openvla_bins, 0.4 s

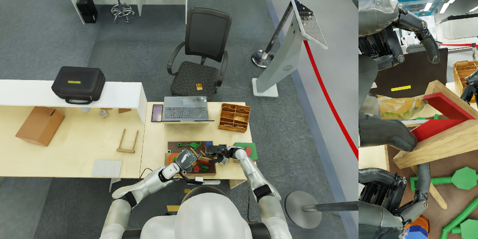R 183 252 1164, -59 76 28, -39 -58 72, 15, tips 29 114 123, 18 136 133, 2 107 74, -20 110 78, -39 109 74. L 109 230 1088, 49 2 87, -44 87 23, 46, tips 55 -105 119, 61 -158 129, 28 -105 68, 7 -114 72, -12 -119 68. Camera 1291, -1 -46 -89

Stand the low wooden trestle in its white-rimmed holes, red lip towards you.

128 128 128 128 127 128 0 128 128 128 128 128 128 128 128 128 128 128 128 128 128 128 134 129 141 128 128 128 119 128 128 128 128 128 128 128 128 128 128 128 128 128 128 128
